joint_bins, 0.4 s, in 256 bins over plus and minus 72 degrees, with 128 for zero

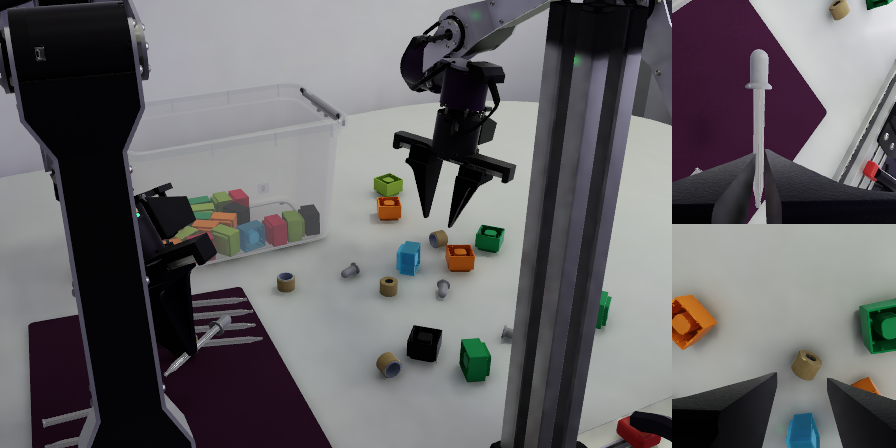R joints 8 127 95 -57 -8 70, 416 -211 48, -1 14 -99, -89 -45 -6, 34. L joints -8 110 73 -75 20 49, 244 195 82, -40 -28 -87, -70 -52 49, 5. Camera -355 355 518, 79 -42 -46, -47 -88 0

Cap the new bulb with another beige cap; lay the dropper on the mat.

128 128 129 127 128 170 102 128 128 128 128 128 128 0
